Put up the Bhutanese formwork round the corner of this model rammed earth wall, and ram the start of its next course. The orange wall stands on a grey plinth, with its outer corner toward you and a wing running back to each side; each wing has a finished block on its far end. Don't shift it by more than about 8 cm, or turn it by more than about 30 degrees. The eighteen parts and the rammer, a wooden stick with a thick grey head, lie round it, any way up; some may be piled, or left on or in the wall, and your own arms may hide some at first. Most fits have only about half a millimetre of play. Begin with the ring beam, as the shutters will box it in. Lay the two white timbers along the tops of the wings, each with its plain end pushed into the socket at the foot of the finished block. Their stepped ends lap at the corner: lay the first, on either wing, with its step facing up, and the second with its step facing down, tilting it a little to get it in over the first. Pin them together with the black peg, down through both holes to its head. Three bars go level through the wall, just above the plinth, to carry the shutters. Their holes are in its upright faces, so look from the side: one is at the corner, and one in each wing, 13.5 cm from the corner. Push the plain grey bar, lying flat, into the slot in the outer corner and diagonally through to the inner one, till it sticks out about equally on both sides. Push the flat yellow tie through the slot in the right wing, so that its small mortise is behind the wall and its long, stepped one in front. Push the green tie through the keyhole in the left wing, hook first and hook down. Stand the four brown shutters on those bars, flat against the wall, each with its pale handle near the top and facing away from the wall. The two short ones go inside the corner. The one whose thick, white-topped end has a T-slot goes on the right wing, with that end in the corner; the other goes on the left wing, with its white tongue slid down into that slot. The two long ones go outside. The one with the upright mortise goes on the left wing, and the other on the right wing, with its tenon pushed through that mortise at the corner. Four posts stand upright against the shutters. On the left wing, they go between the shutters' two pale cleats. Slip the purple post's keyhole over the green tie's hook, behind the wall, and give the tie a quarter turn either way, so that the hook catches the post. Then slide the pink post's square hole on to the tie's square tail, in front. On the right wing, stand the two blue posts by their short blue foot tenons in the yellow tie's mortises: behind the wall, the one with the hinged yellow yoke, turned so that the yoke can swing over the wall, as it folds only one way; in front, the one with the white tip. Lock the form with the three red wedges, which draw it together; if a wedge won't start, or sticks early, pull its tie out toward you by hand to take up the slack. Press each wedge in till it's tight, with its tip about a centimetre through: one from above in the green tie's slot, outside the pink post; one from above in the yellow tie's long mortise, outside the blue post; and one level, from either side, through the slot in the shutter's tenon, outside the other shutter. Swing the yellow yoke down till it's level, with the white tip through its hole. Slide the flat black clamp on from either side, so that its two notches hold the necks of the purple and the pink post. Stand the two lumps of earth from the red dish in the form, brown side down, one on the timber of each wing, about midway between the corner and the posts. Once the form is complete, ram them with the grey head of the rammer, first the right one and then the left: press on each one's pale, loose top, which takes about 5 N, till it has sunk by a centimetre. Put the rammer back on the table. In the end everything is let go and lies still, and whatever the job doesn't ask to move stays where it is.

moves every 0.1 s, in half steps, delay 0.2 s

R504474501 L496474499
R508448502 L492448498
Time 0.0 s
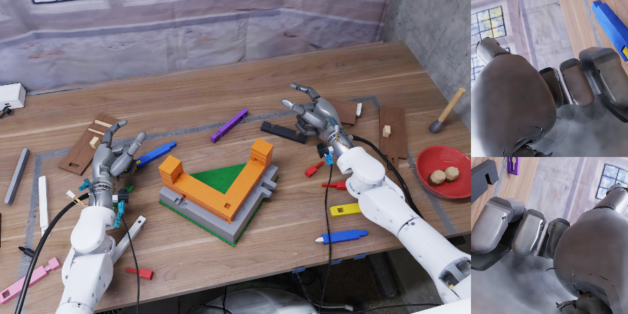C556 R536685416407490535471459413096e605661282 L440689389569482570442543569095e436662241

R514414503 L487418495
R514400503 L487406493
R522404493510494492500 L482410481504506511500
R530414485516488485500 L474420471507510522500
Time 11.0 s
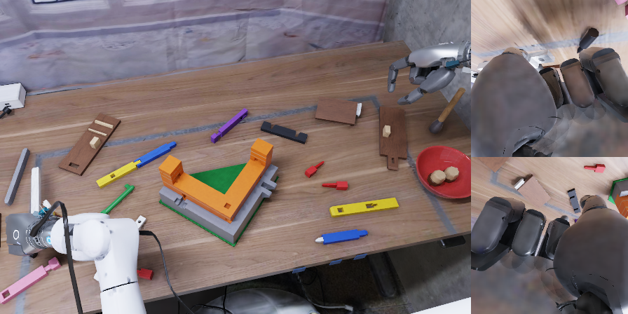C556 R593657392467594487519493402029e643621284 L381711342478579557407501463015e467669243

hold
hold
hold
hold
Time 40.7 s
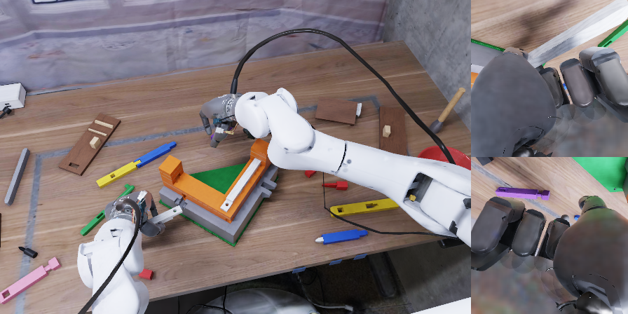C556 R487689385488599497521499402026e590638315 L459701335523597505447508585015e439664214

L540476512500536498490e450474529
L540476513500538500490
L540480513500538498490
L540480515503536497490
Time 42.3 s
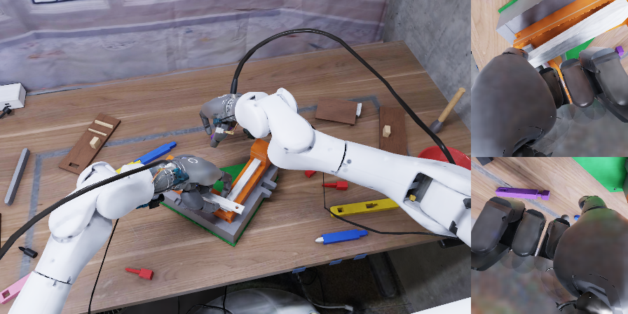C556 R487689385488599497521499402026e590638315 L495692342531594485540501592015e423652241

L500510508500504498490
L500514508500506498490
L500514510502506499490
L500512510502504499490
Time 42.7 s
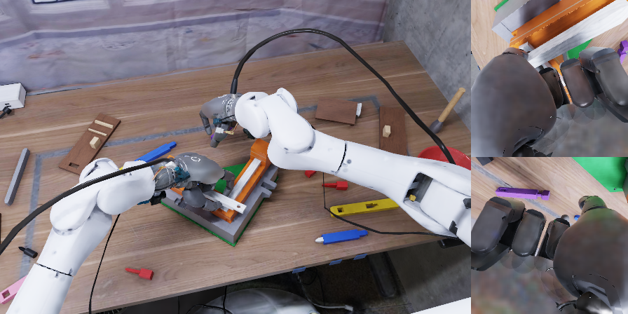C556 R487689385488599497521499402026e590638315 L495693343532594485544499590015e423652244

L499508506
hold
hold
hold
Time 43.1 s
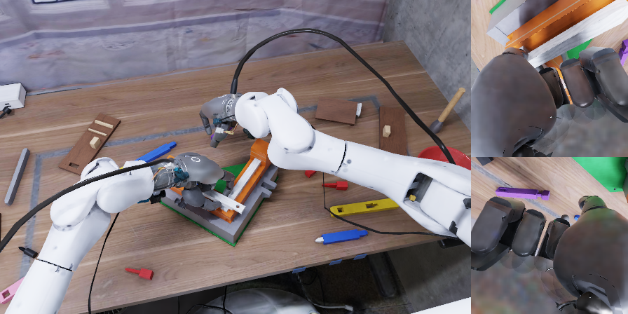C556 R487689385488599497521499402026e590638315 L495695345532594485546498589015e424652246

hold
L495504505
L489508510502500500490
L480506514
L478504513501500502490
L483502510
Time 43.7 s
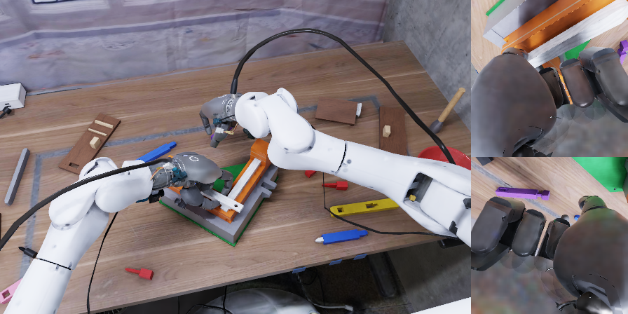C556 R487689385488599497521499402026e590638315 L494696346532594486546498589015e423651247

L484502508
L481502510
L481502512
L486500509501498502490
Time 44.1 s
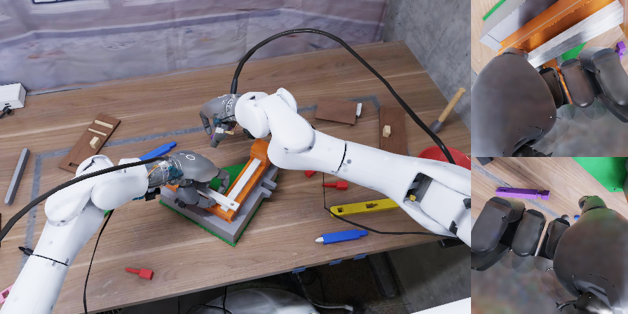C556 R487689385488599497521499402026e590638315 L491696347531594486547497588015e423651248

L488502507
L491502504503500505490
L493504503503500505490
L498504500503500505490
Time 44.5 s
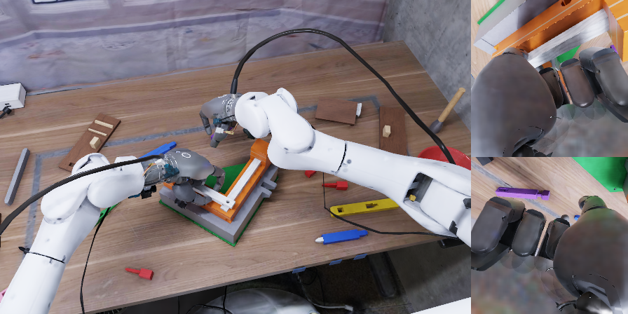C556 R487689385488599497521499402026e590638315 L489697349530595487546497589015e423650248

L498504500
L498504500503500503490
L498506500503500505490
L498506500
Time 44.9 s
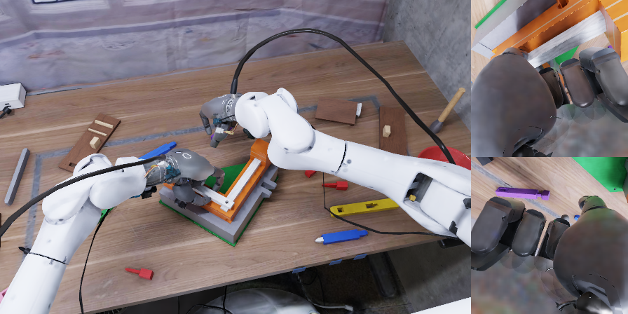C556 R487689385488599497521499402026e590638315 L489698349527596489547497588015e423650248

L500504500503498505490
hold
hold
hold
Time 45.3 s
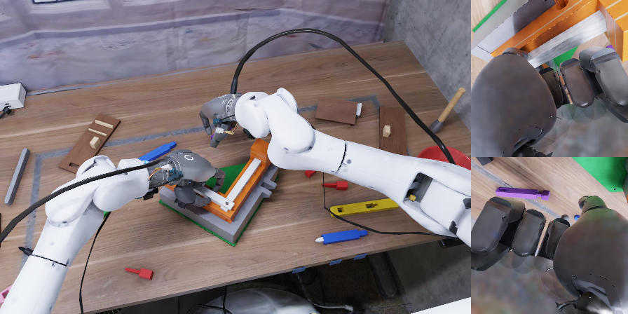C556 R487689385488599497521499402026e590638315 L489699349524597491547497588015e423650247

hold
L499500498500500500514
hold
L500500500500500500507
hold
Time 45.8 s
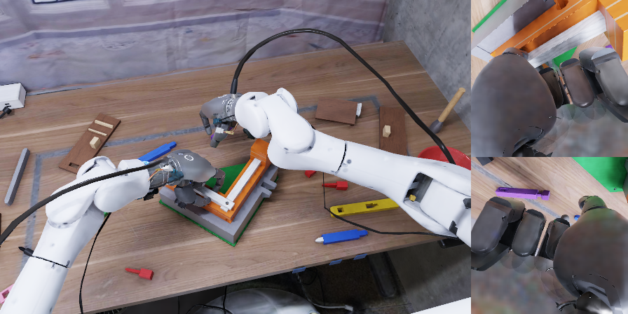C556 R487689385488599497521499402026e590638315 L489698349524597491546496589019e423651247

hold
hold
hold
L498500500498500500515
L494498499498500500515
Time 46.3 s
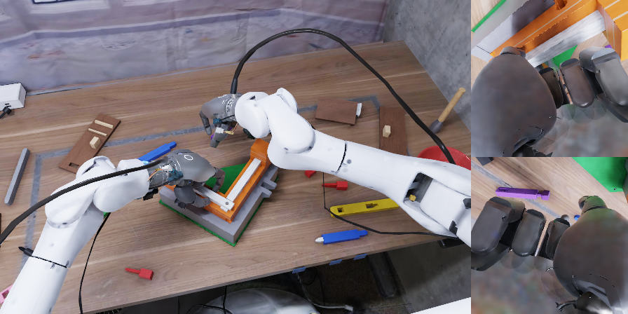C556 R487689385488599497521499402026e590638315 L489698349524597491546496589022e422651247

L494490501500500500507
L491480502
L493462504
L490454508
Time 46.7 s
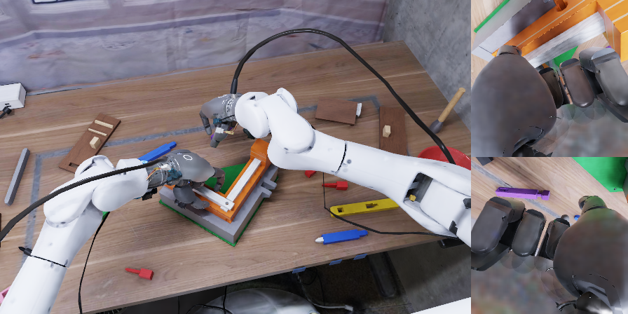C556 R487689385488599497521499402026e590638315 L488698349525596490546497589034e422650247

L489450510
L489452510
L492468508
L494484507
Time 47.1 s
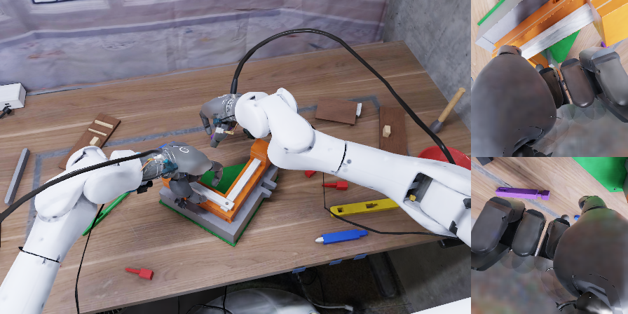C556 R487689385488599497521499402026e590638315 L487690349525596490546497589034e421649248

L497494503
L499494504
L499494504
L499496504
hold
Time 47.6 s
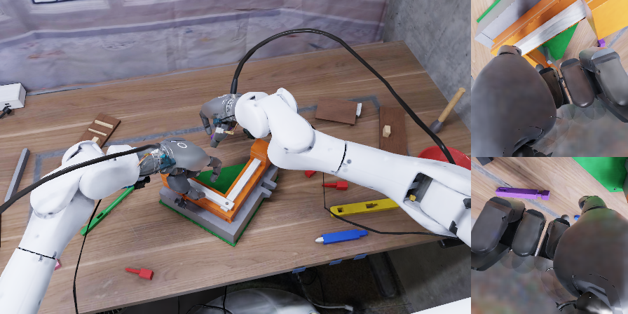C556 R487689385488599497521499402026e590638315 L486688349525596491546497589034e420648248

hold
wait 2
R497482485501502502500 L475492492503494503500
R495464468503504505500 L452486485507490504500
R498466446506508510500 L434492476509486506489
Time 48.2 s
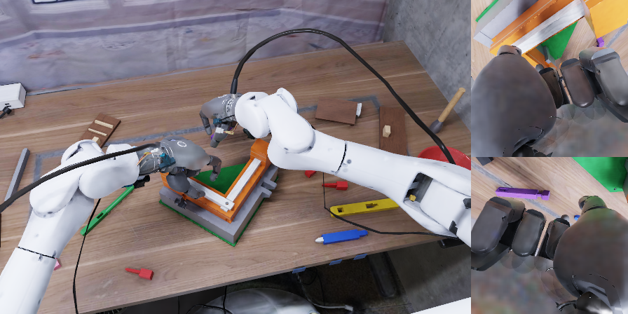C556 R487689385488599497520499402026e590638315 L486687350524597492546496589034e419647247

R507480436507512514500 L429504471506486508489
R510494432506510512500 L437508471504488507500
R521500443506514510500 L437508471506488510500
R532500450506518510500 L433508470508488510500
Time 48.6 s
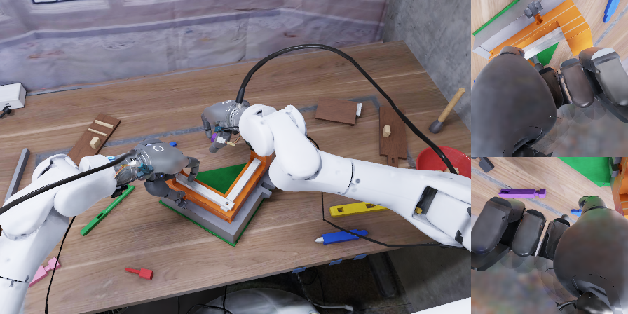C556 R488683376481598503513505401026e594642312 L474684347521598500538492592026e415645237

R540506450506518512500 L429510469506490510500
R525504465503510507500e513534460 L455512475503494507500
R534510471501512504500e512536458 L454510477502494509500
R550508473503520507500 L444508475504494509500
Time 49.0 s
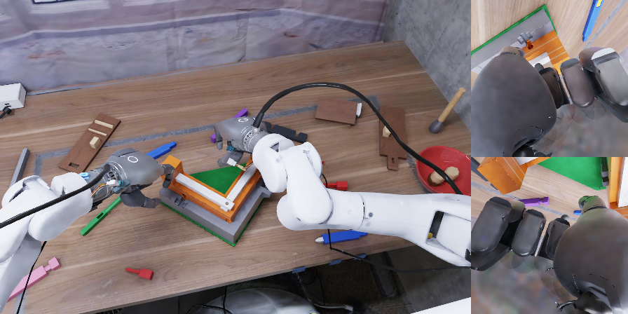C556 R494683367475596510501510401026e598647305 L461684343515599507531489594026e411642225

R562516465503522507500 L429510471506492512500
R535512473501512502500e512528458 L456510477503494507500
R536516478502510500500e510532449 L458512476500496508500
R554520480503518503500 L444510475504496511500e492476463
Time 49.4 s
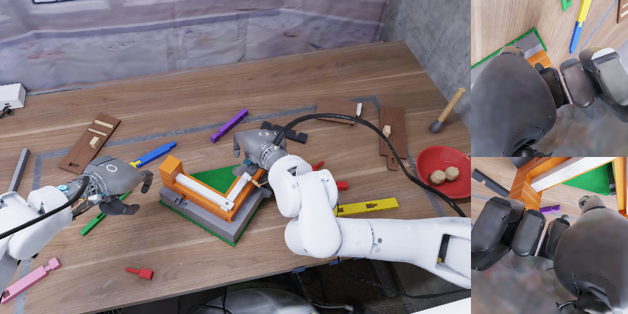C556 R503684362473595516488513402026e601653297 L450685339508599511528487595026e409638217

R568528473501522502500 L430510473505496514500
R539518480500512502500 L456514477500498508500
R533520483500508502500 L456516477500498508500
R540518489502510500500e509528434 L442512476501498513500
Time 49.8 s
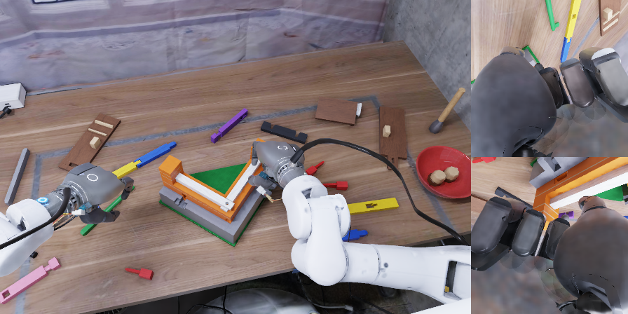C556 R513687359474594521477515404026e604658287 L439685336501599515526486595026e408635211

R547528482500514500500e510530422 L428514473501496513500
R532522487500510502500 L454512479500498508500
R520522492500506500500 L454514479500500508500
R517524496e497516452 L444514477502502511500
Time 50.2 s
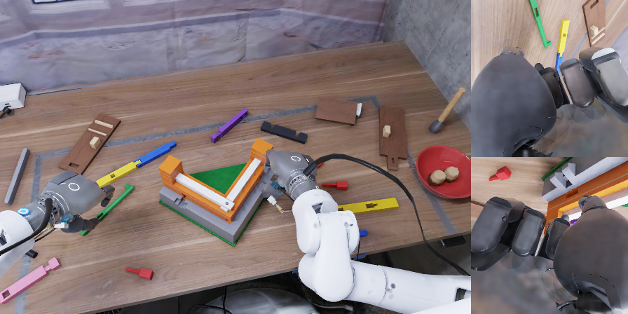C556 R520691356475594524470516406026e606663276 L428687332493598516526486596026e409633206

R518530494500504500500e496520439 L428516475501500513500
R514526491 L455512481500498508500
R507512496 L455514481498500508500
Re485512468 L443516479500502510500
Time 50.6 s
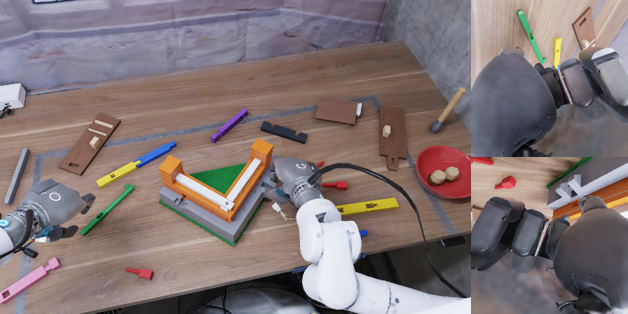C556 R523695355476594526468517407026e606665267 L417689329485597518528487595026e409631203

Re481514459 L427518477499502514500
R506504499 L457514484498500508500
R504502501 L457516482498502508500
Re478512462 L443520480500504510500
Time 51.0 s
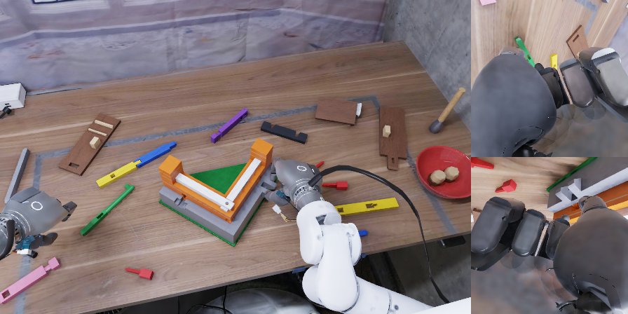C556 R523696355476594525467517407026e604667262 L406691326478596518530489595026e408630201

Re474514453 L431524478497504512500
R504504499 L459516484499502506500
R506500501 L466518488499502506500
R501498502 L464524487499504506500
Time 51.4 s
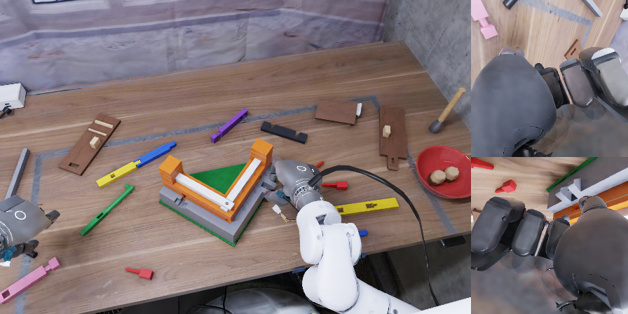C556 R523696355476594525467516407026e602668258 L396694323472594519533491594026e408628201

Re479508468 L464526485497502505500
Re477508466 L472520489497502503500
R502504499 L481512493
L485514494498502501500
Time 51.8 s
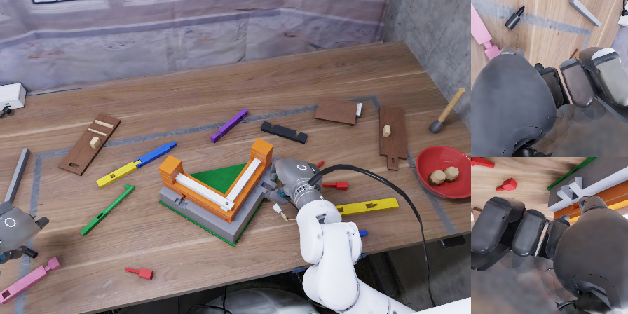C556 R523696355476594526467517407026e601669255 L389698321468593519535493593026e407627202

L489516495
L493516496
L492516498
Re489504487 L490516498500500502500
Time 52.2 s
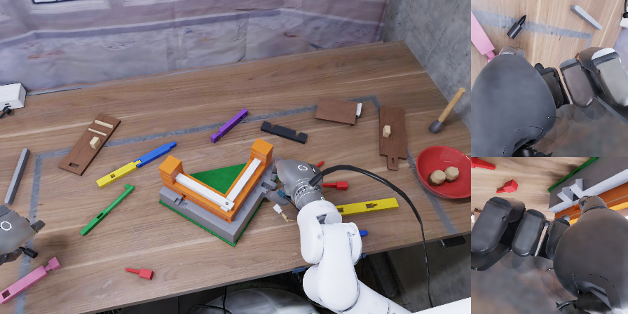C556 R524696355476594525467517407026e600669253 L386700320468593519536494593026e407626203

Re489502487 L490514498
L494510499
L496508499
hold
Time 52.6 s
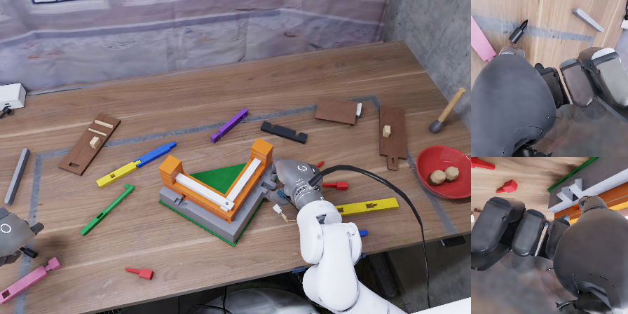C556 R524696355476594525467517407026e599669252 L385702320467593519537494593026e406626203

hold
hold
hold
L496526501
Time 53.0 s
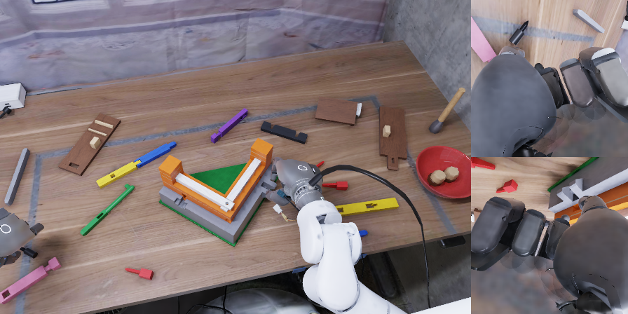C556 R524696355476594525467517407026e599669252 L384703320467593519536494593026e406627204

L491552504
L491568504
L490568506498502500500
L492552508
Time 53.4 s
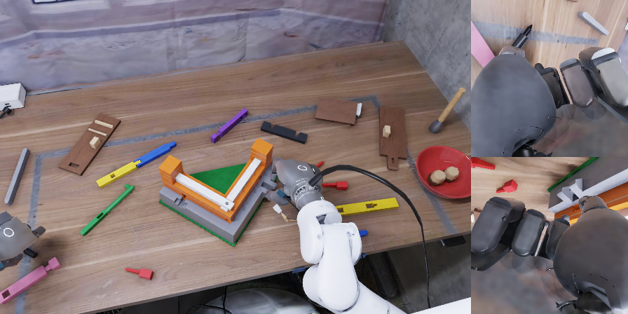C556 R524696355476594525467517407026e599670251 L383709320467592519537494593026e406628205

L492538508
L494530509
L495532505
L499522504500500500489
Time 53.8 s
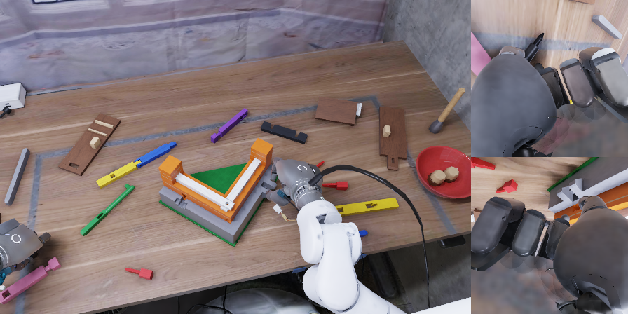C556 R524696355476594525467517407026e599670251 L381719321467592518538495593026e407631210

L503510503500500500489
L504504501500500498483
L503502497500500498487
L501480496500500500491
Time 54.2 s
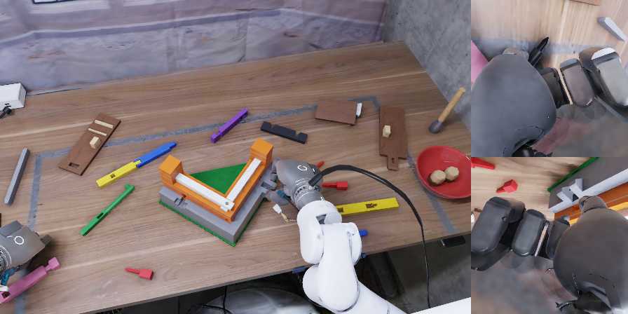C556 R524696355476594525467517407026e599670251 L380723322467592519538495593013e407632211

L500456498500500500491
L500444500500500500491
L500444498
L501470496
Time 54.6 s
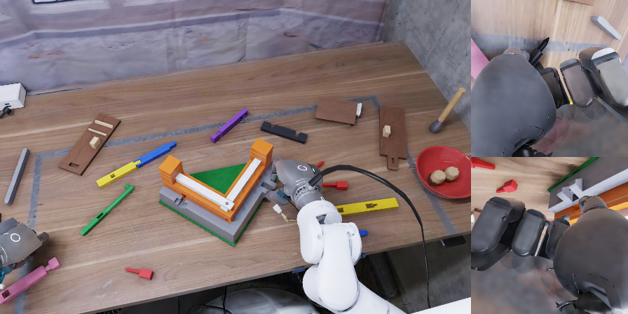C556 R524696355476594525467517407026e599670251 L380717322467593519537494593012e406630210

L501490496
L503504495
L503502497
hold
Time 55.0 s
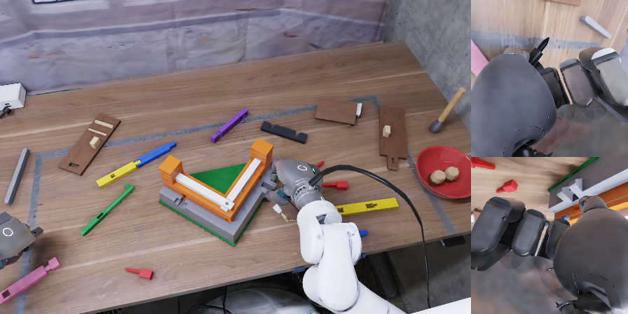C556 R524696355476594525467517407026e599670251 L380712322467592519537494593012e406628209

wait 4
L522486503504500493491
L543472508509498486491
L557470509510496482491
L564474509511496478491
L552480506510496482491
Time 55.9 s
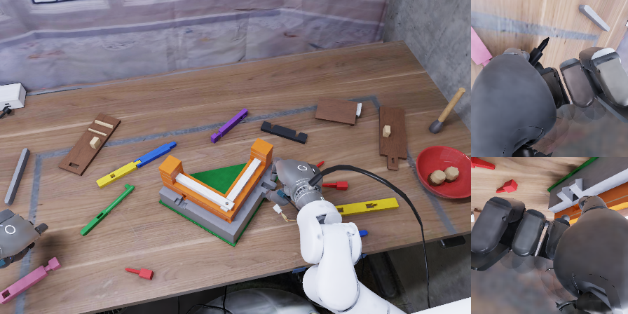C556 R524696355476594525467517407026e599670251 L386708323473594522536488593012e406628206

L552482506508494481491
L562480508509494478491
L559480510509496478491
L559482510507494477491
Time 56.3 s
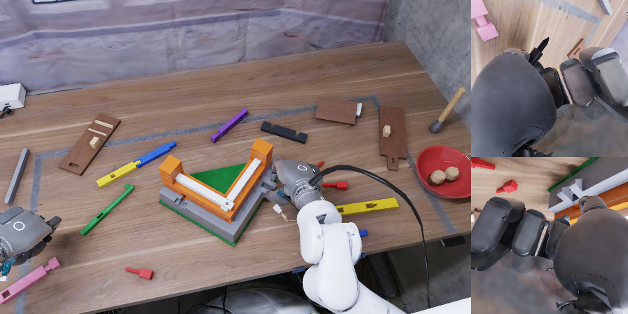C556 R524696355476594525467517407026e599670251 L398703325486595528530477593012e409632202

L563480513508492475491
L559482512507492479491
L559482510505492479491
L565480511506492475491
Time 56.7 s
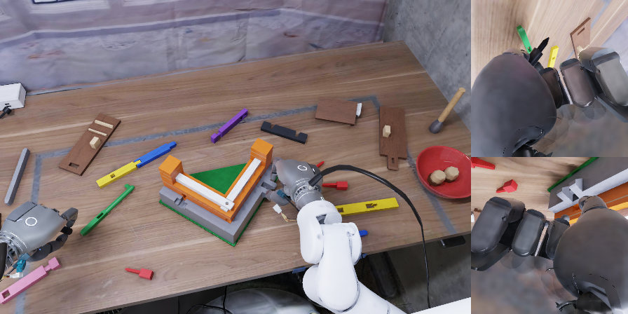C556 R524696355476594525467517407026e599670251 L410698327500594533522468592012e413637199

L557484509505494477491
L560486508504494476491
L565484511504492474491
L559486510503494478491
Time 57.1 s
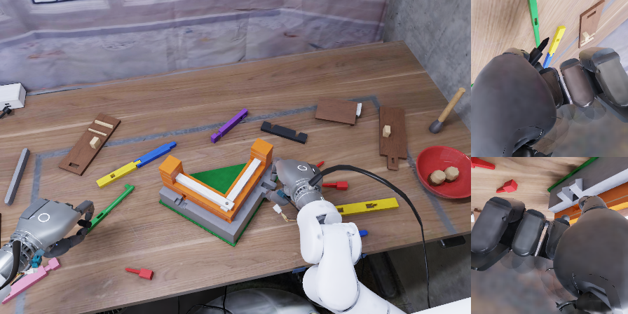C556 R524696355476594525467517407026e599670251 L422694329514592537511462592012e418641197

L562488508502492476491
L565484511501492471491
L560488508500494475491
L557486511499494477491
